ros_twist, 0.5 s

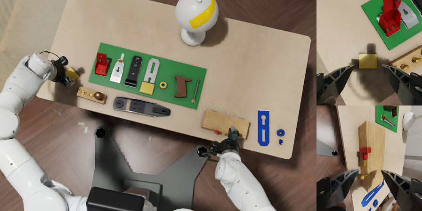R 376 -351 53, 65 -3 -76, 76 -8 65, 67. L 497 407 45, 22 -15 -96, -57 -82 0, 69. Camera 163 -93 1413, 20 5 -98, 20 -98 -1

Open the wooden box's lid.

right_twist: {linear: {x: 0.042, y: -0.022, z: 0.089}, angular: {x: -0.01, y: 0.07, z: 0.01}}
right_gripper: {position: 0.067}
left_twist: {linear: {x: 0.000, y: 0.000, z: 0.000}, angular: {x: 0.00, y: 0.00, z: 0.00}}
left_gripper: {position: 0.070}
